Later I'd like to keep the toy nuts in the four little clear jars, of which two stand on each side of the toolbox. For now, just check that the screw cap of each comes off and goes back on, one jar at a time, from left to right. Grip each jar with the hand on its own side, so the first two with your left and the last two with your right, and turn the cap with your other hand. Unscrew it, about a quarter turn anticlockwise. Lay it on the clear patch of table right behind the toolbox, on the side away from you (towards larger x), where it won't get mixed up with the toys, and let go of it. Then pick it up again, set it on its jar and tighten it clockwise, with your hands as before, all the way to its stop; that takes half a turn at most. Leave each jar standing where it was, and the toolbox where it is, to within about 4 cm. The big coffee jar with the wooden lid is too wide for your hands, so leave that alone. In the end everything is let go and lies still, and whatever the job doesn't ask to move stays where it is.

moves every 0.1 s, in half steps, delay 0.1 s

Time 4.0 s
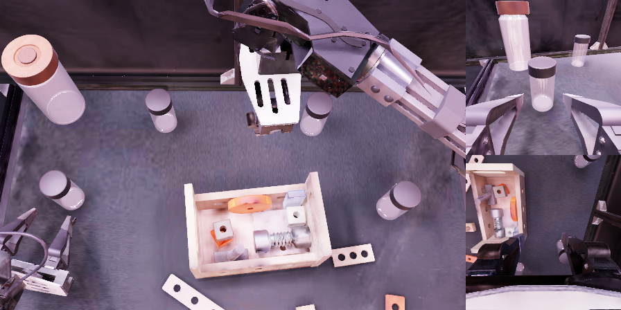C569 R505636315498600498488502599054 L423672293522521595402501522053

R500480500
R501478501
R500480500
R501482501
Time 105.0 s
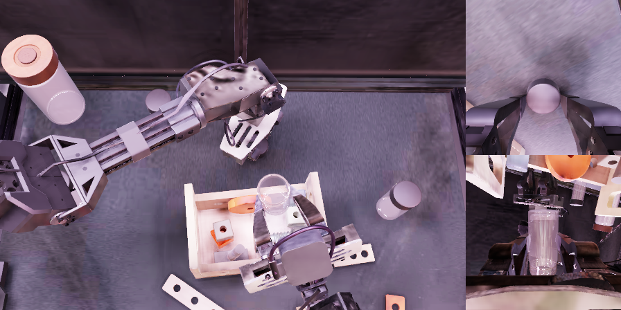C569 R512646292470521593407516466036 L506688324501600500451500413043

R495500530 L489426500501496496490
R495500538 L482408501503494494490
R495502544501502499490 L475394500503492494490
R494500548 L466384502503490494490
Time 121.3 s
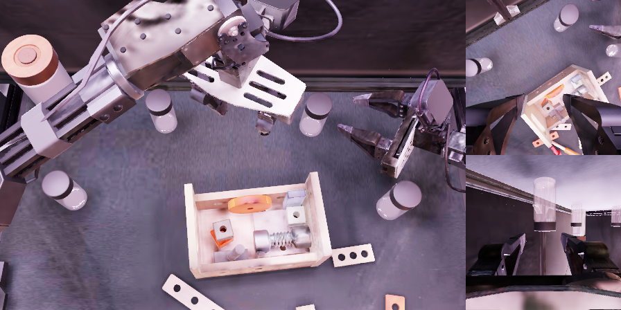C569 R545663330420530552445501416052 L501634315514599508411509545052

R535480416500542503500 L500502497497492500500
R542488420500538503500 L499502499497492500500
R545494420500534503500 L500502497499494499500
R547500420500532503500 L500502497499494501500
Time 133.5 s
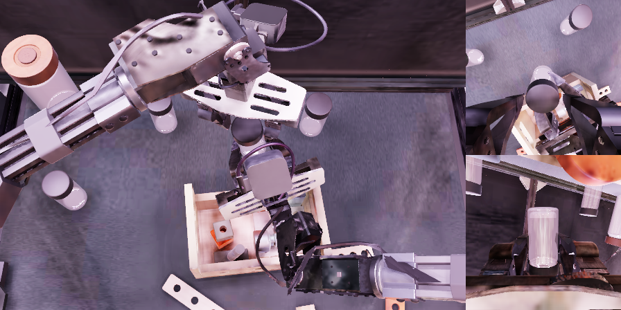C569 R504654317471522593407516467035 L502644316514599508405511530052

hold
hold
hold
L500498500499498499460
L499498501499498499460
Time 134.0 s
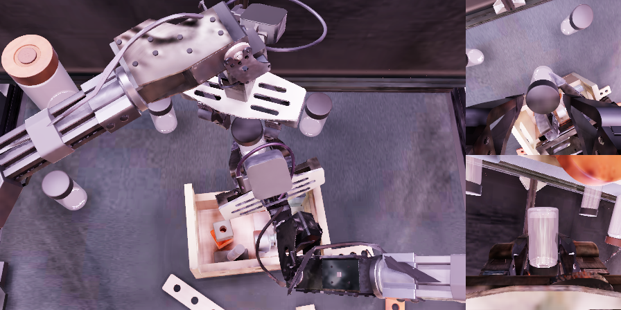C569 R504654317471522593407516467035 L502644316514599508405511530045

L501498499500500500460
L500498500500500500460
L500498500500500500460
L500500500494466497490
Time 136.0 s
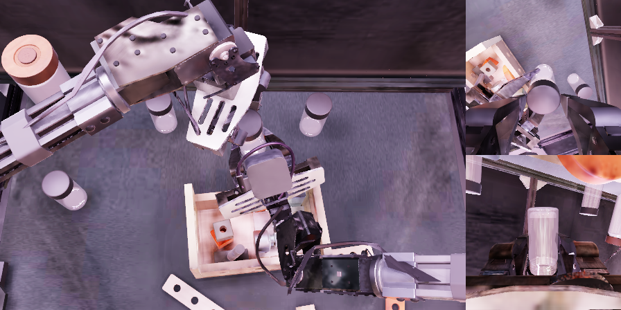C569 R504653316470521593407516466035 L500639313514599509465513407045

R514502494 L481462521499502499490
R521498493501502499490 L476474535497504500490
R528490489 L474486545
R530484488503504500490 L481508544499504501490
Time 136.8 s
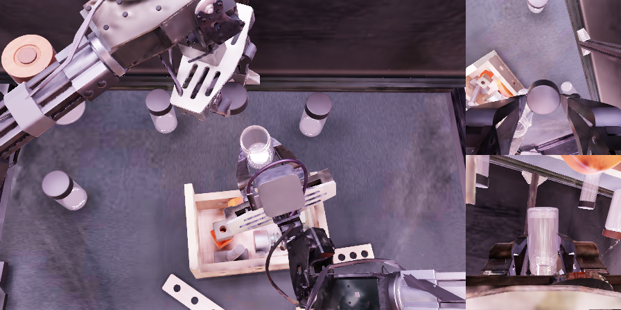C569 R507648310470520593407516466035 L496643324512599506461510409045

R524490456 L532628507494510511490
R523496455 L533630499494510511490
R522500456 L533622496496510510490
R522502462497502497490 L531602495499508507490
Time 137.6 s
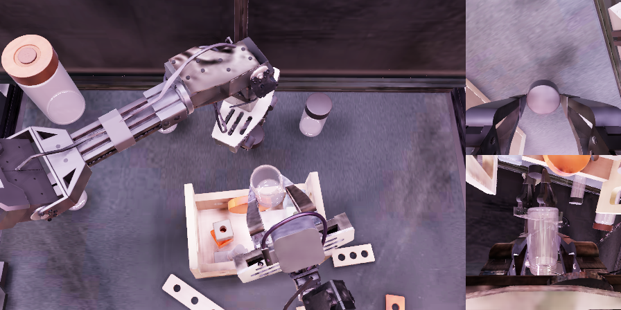C569 R510645293469521593407515466035 L504682326502600500454501411045

R516506487 L517536492501508501490
R516506496 L511522492
R514506503 L504514490
R513506507 L504510490
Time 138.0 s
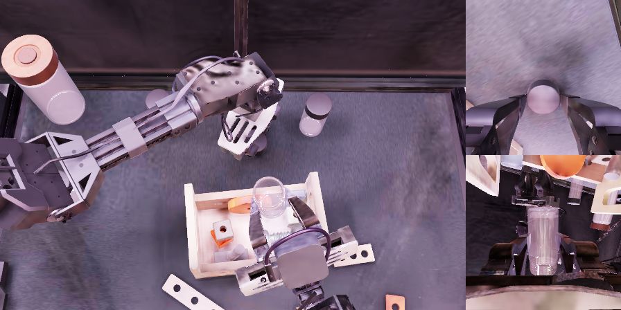C569 R510645291469521593407515466035 L505688326501600500453501412045

R513506510 L504506490
R513508510 L509500492
R508504509 L507504490
R507504510 L507502490
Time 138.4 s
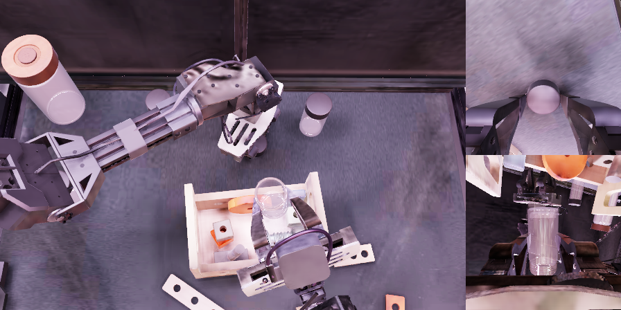C569 R511645291469521593407516466035 L505689326502600501453501412045

R506502506 L507502490
R503500506 L506500492
R501500504 L507500493
L507502490
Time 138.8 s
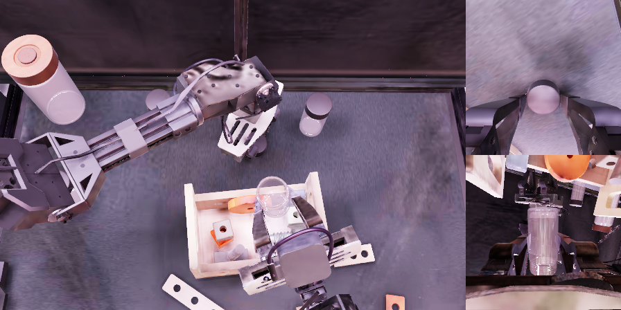C569 R512646291470521593407517466035 L505689326501600501453501412045

L506500492
L506500492
L506500492
L506502492
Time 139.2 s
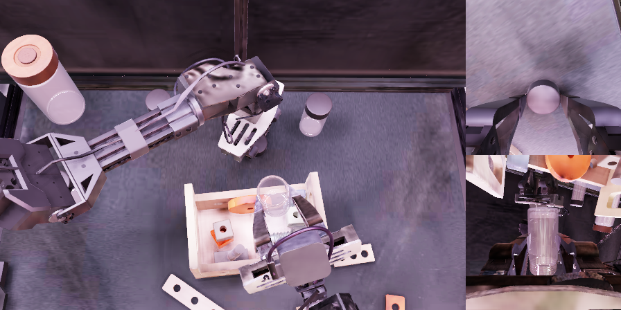C569 R512646292470521593407517467035 L505689326501600501452501412045

L504502493
L504500493
L504502493
L503502494
L503502494
L503500494
L503500494
L503500494
L503500494
L501502496
L501502496
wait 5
L500502497
hold
hold
L500500497499500501514
L500502497499500501509
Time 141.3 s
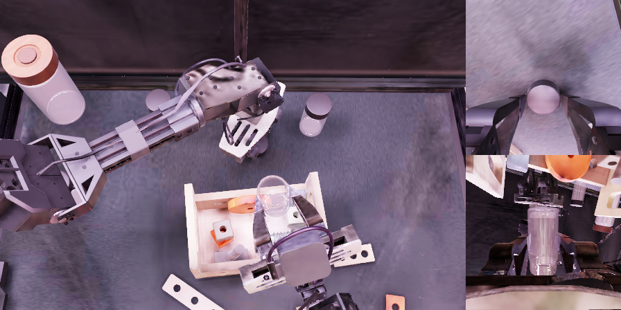C569 R512646292470521593407517467035 L506689326501600501452502413045

L500500497500500500508
L494498511
L486496522
L484496524
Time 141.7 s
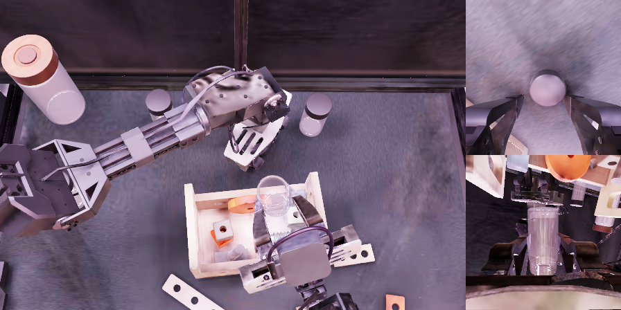C569 R512646292470521593407517467035 L508690322502600500449501414052

L487496521
L488486523
L493478521501496499500
L500466517503498494500
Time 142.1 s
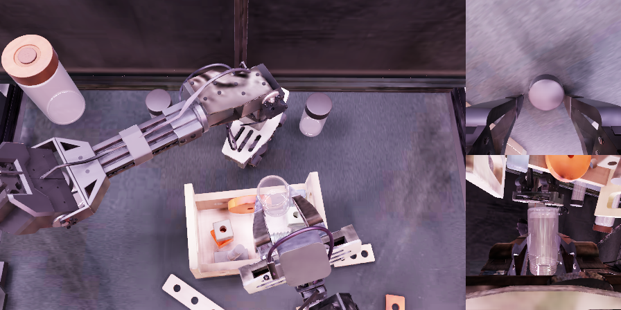C569 R512646292470521593407517467035 L506690324500600500451500413052

L511458509506500492500
L516450502506500489500
L514442500506500489500
L511458497504502493500
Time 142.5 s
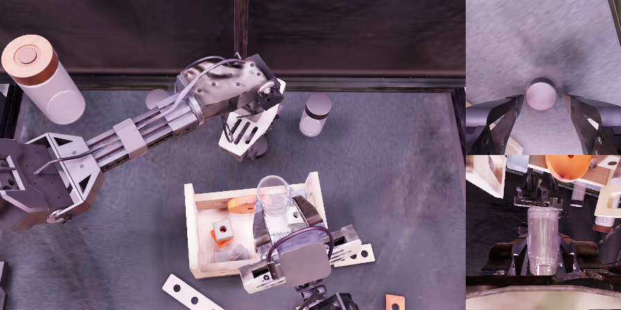C569 R512646292470521593407517467035 L506685326503600502452503412052

L510470496503502494500
L509478497
L509476497
L510478496
L510478496
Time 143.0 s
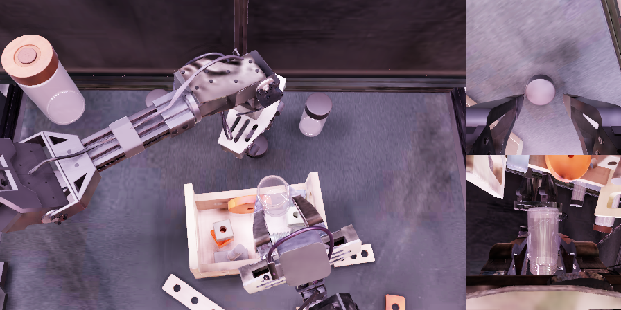C569 R512646292470521593407517467035 L506684326504600502452504412052

L509484497
L506490497
L504494499
L503496497
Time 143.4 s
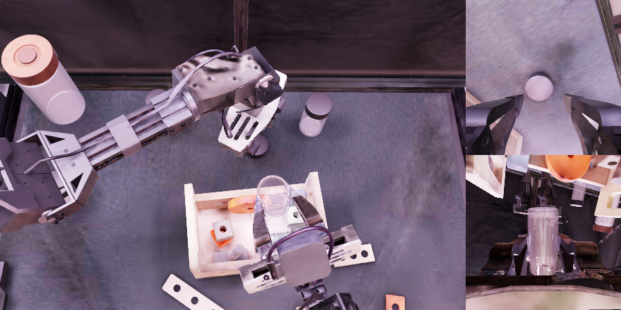C569 R512646292470521593407517467035 L507682326505600503452505412052

L504496499
hold
L503500497
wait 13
L497516497497500503500
L496526496497500506500
L493538496496500507500
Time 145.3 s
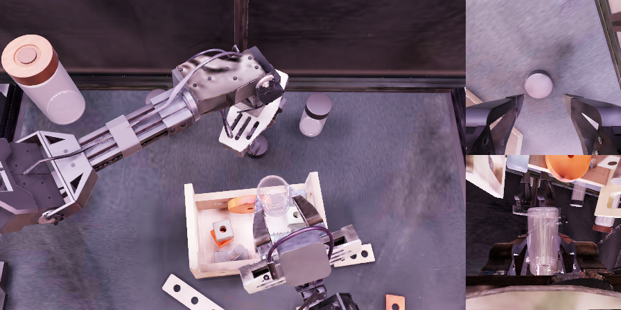C569 R512646292470521593407517467035 L507681326506600503452505413052

L492548494496500507500
L490546493496500507500
L489542494496500507500
L486538494494500508500
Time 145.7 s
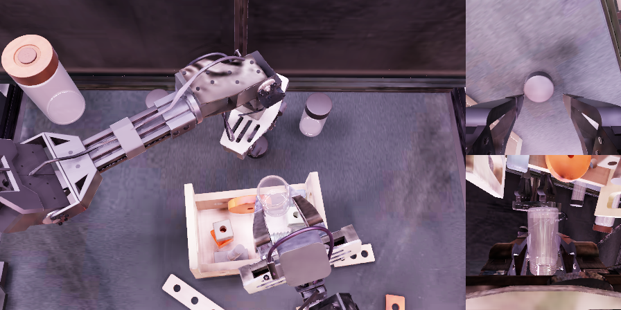C569 R512646292470521593407517467035 L507685326505600502451504413052

L489532494496500507500
L489526494496500507500
L492524494497498506500
L493522496
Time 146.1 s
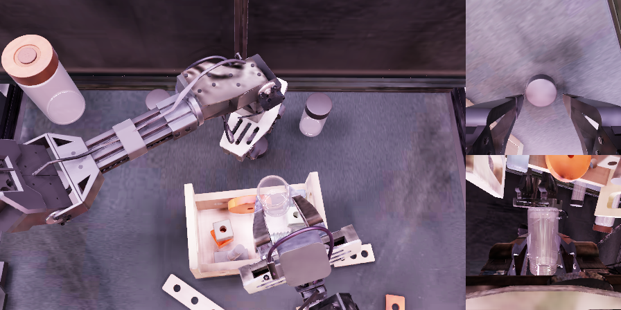C569 R512646292470521593407517467035 L507686325503600501451503413052

L494522497
L494514500
L497506500
L497504497
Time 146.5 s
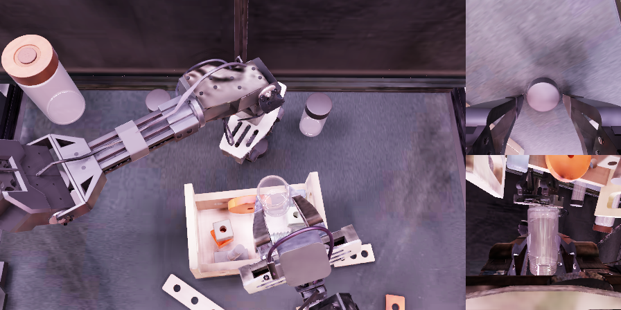C569 R512646292470521593407517467035 L506688325501600501451501413052

hold
hold
hold
hold
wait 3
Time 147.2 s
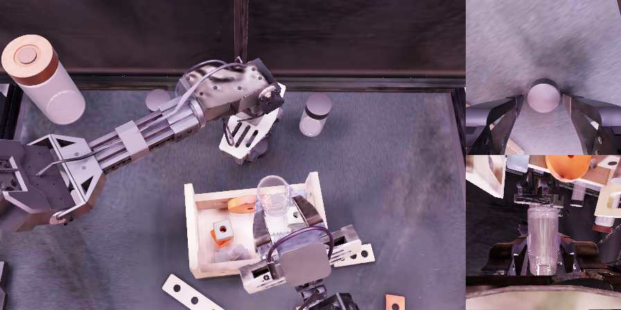C569 R512646292470521593407517467035 L506689325501600500452501412052

hold
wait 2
L501498501501500499460
L501498501500500500460
L500496500500500500460
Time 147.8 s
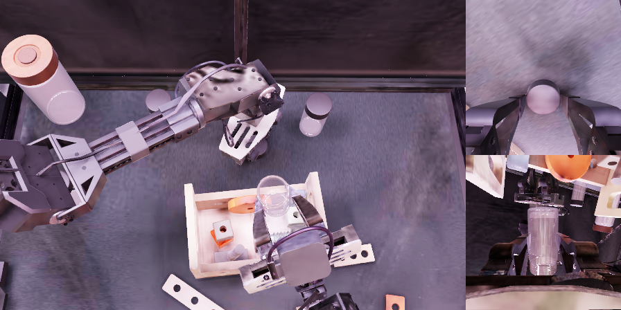C569 R512646292470521593407517467035 L506689325501600500452501412045

L501496501500500500460
L503496503501500499460
L503488503
L503480503
R498500513 L497460500
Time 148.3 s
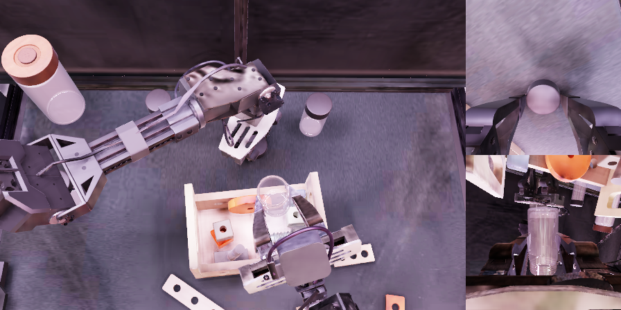C569 R512646292470521593407517467035 L506689324500600500452500412045

R497500523 L494440503501498496490
R497500537 L487412501503496494490
R497502542 L482394501503494492490
R495504552 L467376501503492492490
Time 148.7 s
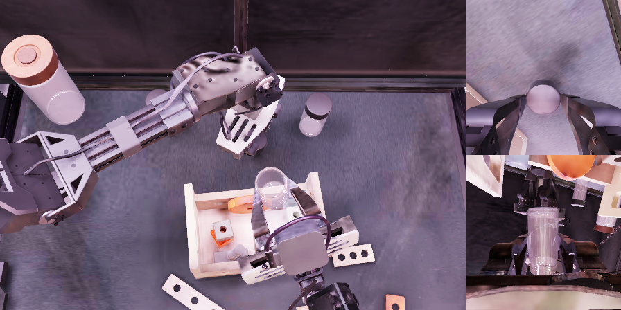C569 R511646296470521593407516467035 L505677324503600501453502412045

R492504555 L462364501503492492490
R491508559503502500490 L453354501503490492490
R489512561 L450352501503490489490
R485518554 L456368495503490489490
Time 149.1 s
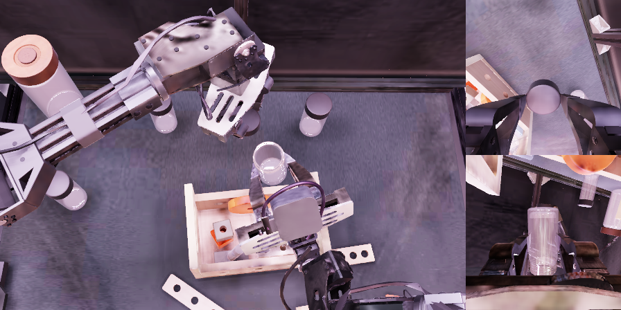C569 R511647306471520594407518467035 L499653323508600504457507410045

R484524547 L462382490504490490490
R483528537 L478414480503492494490
R478526529497500503490 L492438472503494494490
R476522524 L509468466503494494490
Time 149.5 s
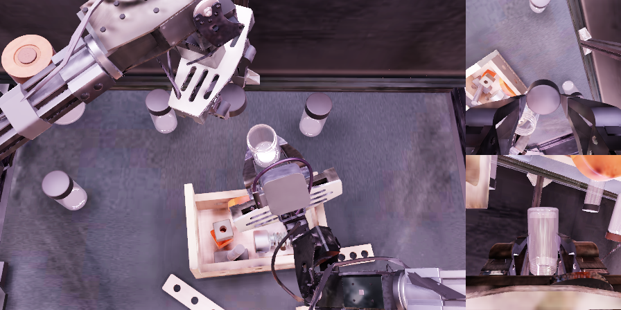C569 R508651313471520594407518467035 L495637320512599507463511408045

R476516521 L524484456503496494490
R477510517497500503490 L526508458
R480504514 L524520465500498500490
R487500510 L516524482
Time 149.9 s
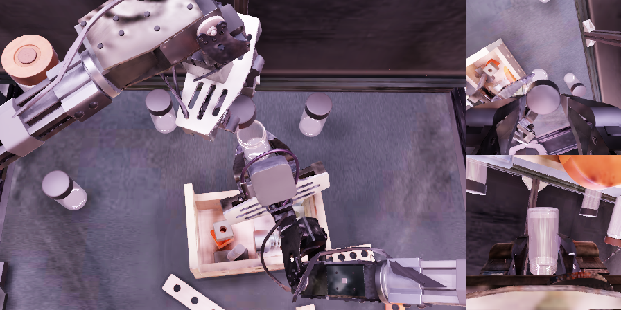C569 R505654316471521593407517467035 L499636313515599508465513407045

R491500506 L506522494
R496500504 L499516501
R494498503 L497510503
R496498504 L496504501
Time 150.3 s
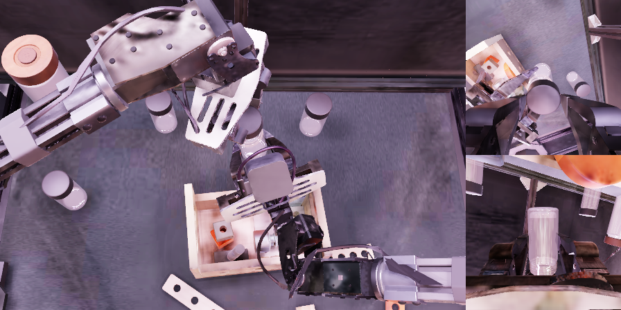C569 R505654316471522593407517467035 L501638312515599509466513407045

R496498504 L496504501
R497498503 L496504501
L496502501
L496502501
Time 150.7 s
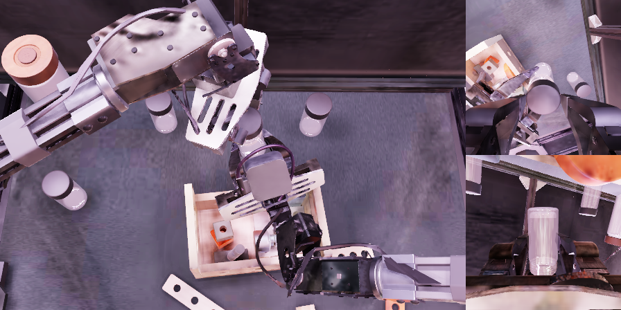C569 R504653316471521593407516467035 L500639312514599508465513407045

hold
hold
hold
hold
L501506499500500500506
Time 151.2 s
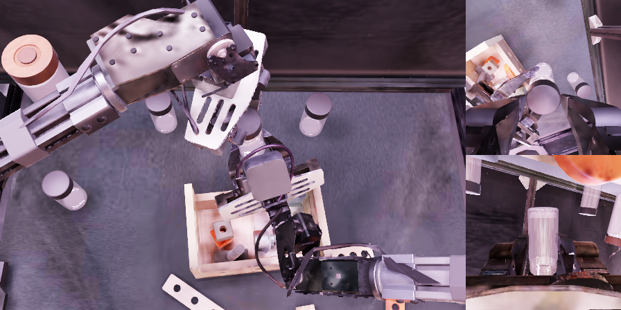C569 R504653316471521593407516467035 L500639312514599508465513407045

L500514497
L500520500
L501518499
L500520503
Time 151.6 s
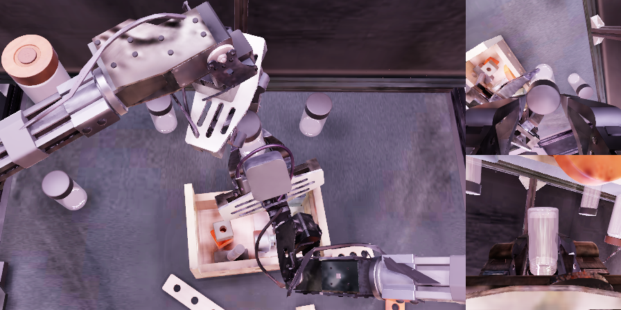C569 R504654316471522593407516467035 L500641312514599508466513407045

L501522501
L506526506
L508526506
L507528507
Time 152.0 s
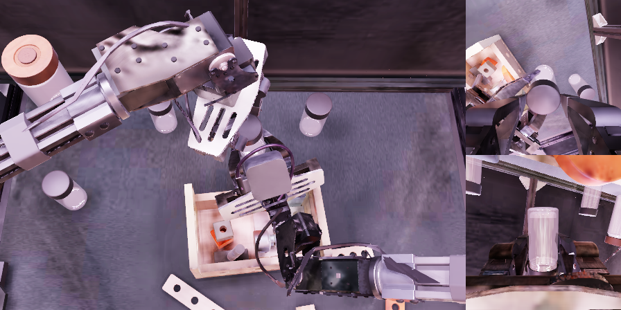C569 R504654317471522593407516467035 L501644312515598509466514407045

L506530503
R497496497 L504526501500508503500
L503520500501516504500
L503518500503530506500
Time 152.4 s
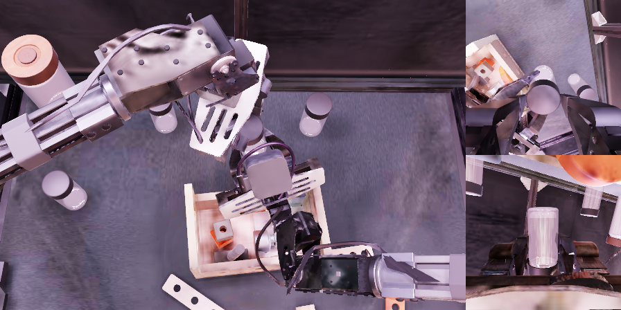C569 R504654317471522593407516468035 L501645313516598509464514408045

L503520500504538507500
L503520500507552507500
L501520501507562507500
L503514500508576509500
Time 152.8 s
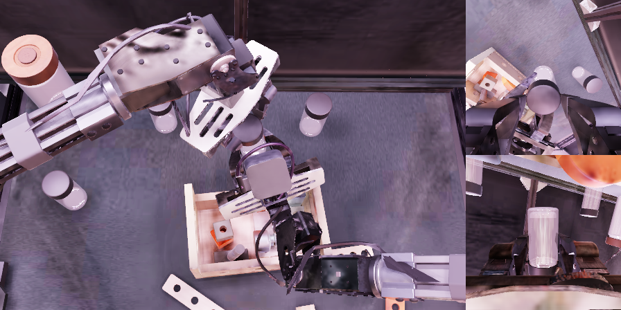C569 R504654317471522593407516467035 L501645313516598509440517422045

L501510501510586510500
L503508500511590511500
L503502500511590509500
L503502500511588509500
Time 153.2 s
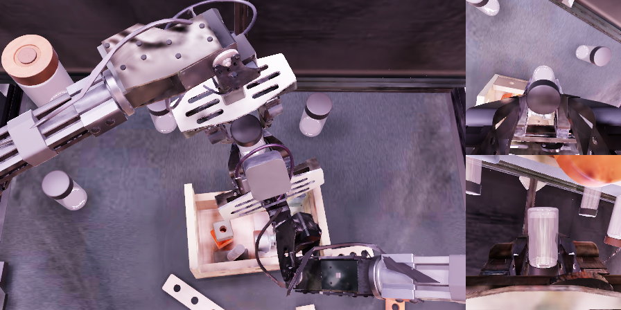C569 R504654316470521593407517467035 L501645314515599508405517474045

L503500503513588507500
R503502503 L503496503513590507500
R503502503 L503494503513590507500
R504504504 L501486501507556504500
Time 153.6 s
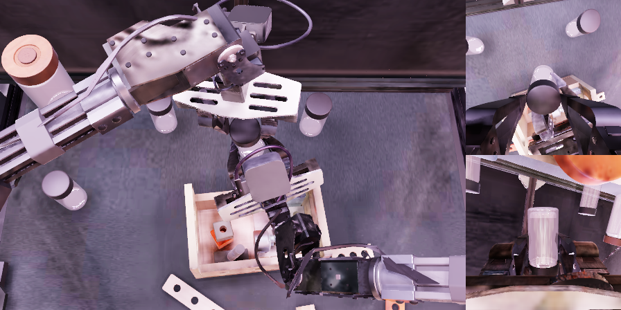C569 R503653316470521593407517466035 L501644315514599507406512531045

R504504504 L501478501504524501500
R503504503 L503480503503506500500
R506508503 L506486503
R506512503 L504490504
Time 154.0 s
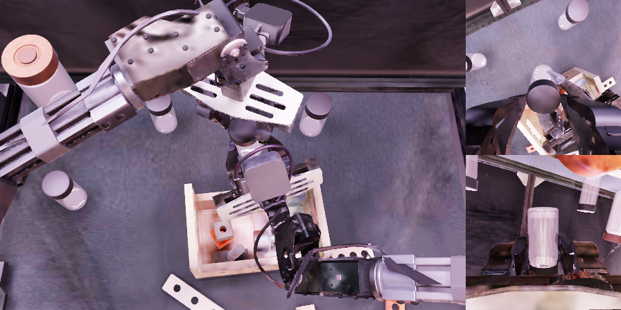C569 R503652316470520593407516466035 L501643315513599507409510539045

R506510503 L504490504
R506512503 L504490504
R506510503 L503490506
R506508503 L503488506
R506510503 L503490503
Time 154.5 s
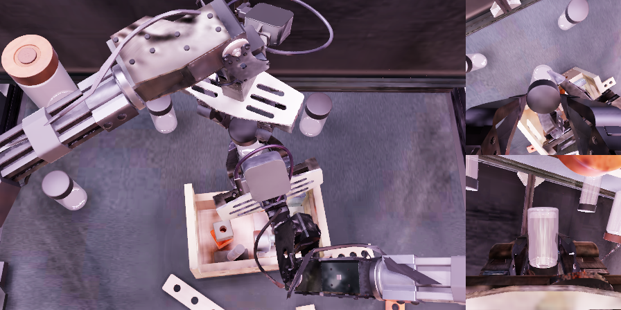C569 R503652316470520593407516467035 L501642315513599507409509540045

R506512503 L503494503
R506514503 L504494501
R506514503 L503496500
R503514503
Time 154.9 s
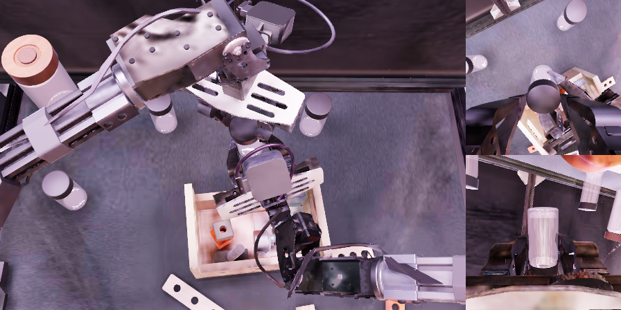C569 R503651316470520593407515467035 L501642315514599507409509541045

R504514501
R504516501
R504516501
R503516500
R503516500
R503516500 L501498499499500499514
R503514500 L500498500499500499509
R500510500 L499500499500500500506
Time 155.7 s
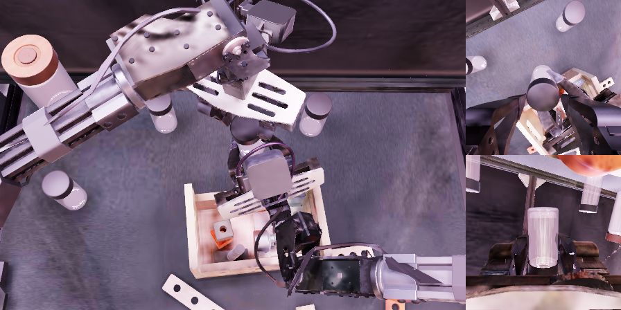C569 R504654317471522593407515468035 L502641315515599508409511541052

L497506500
R496496499 L497510500
R497496497 L496510499
R499496499 L497502500500506503500
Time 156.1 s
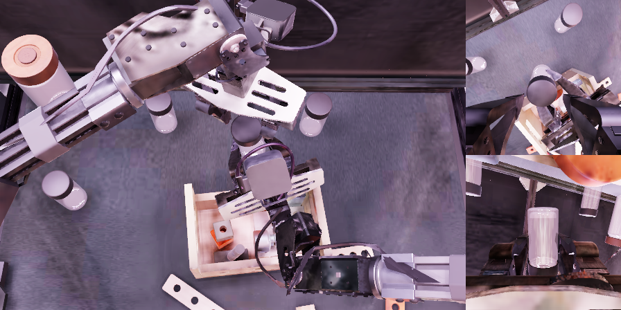C569 R504654317471522593407516467035 L502640315515598508409511541052

L499496499500510503500
L499486499500514503500
L499480501500514503500
L497484500500510503500
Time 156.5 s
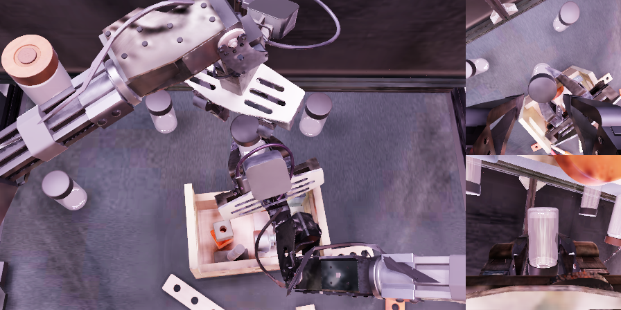C569 R504654317471522593407516467035 L501636315515599508412510547052

L496486499
R520498497
R544496499501500496490
R571480501 L504506501
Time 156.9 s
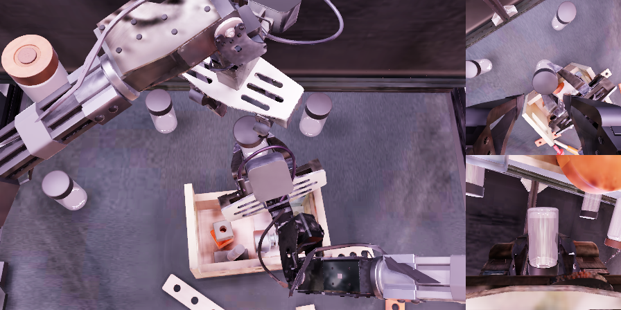C569 R506655316471522593408518467035 L500634314515599507413509548052

R588464504499498501490 L503506503
R606456508496500507490 L501510501
R616458507493500510490 L501508501
R613474498493500513490 L501506501
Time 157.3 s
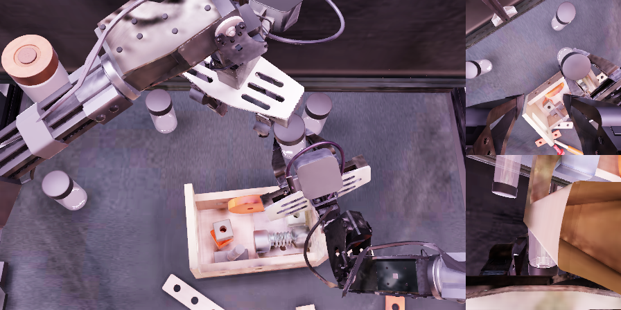C569 R525650317470524592408518466035 L500634315515599507413509549052

R605490487493500513490 L501506501
R601522471493500513490
R602546459493500513490
R598568452496498510490
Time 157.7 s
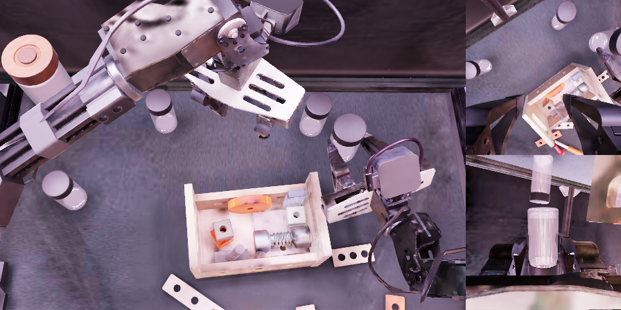C569 R544653313469526592406508466035 L501635315514599507413509549052

R590580446497498508490
R577582450
R567582454500498500490
R558572462500498500490
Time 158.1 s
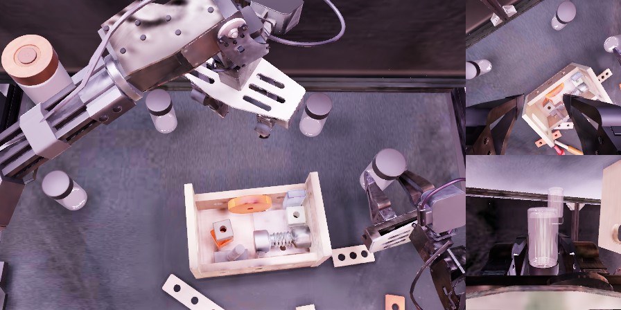C569 R556664305467525591406501466035 L501635315514599507413509549052

R553564471
R544554479500500497490
R538546485
R528536492
